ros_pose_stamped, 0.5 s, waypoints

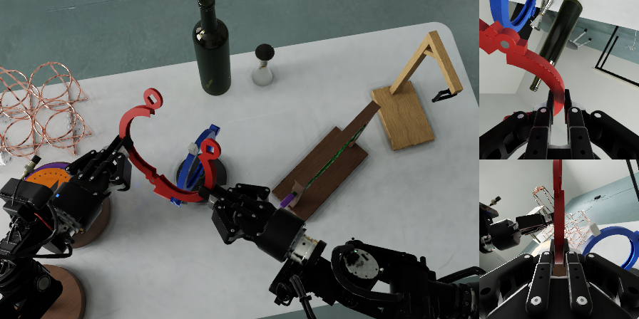R 388 59 254, 65 76 -10, 59 -58 -56, 13. L 493 194 244, 79 -54 -29, 39 81 -44, 15. Camera 202 34 1011, 29 -4 -96, -14 -99 0
right_pose: {position: {x: 0.3883, y: 0.0587, z: 0.2540}, orientation: {x: -0.734, y: -0.099, z: -0.501, w: 0.448}}
right_gripper: {position: 0.0133}
left_pose: {position: {x: 0.4929, y: 0.1942, z: 0.2445}, orientation: {x: 0.046, y: 0.801, z: -0.306, w: 0.512}}
left_gripper: {position: 0.0150}

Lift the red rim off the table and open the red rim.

right_pose: {position: {x: 0.3833, y: 0.0669, z: 0.2466}, orientation: {x: -0.680, y: -0.061, z: -0.562, w: 0.466}}
right_gripper: {position: 0.0000}
left_pose: {position: {x: 0.4982, y: 0.2152, z: 0.2436}, orientation: {x: -0.051, y: 0.811, z: -0.315, w: 0.491}}
left_gripper: {position: 0.0000}
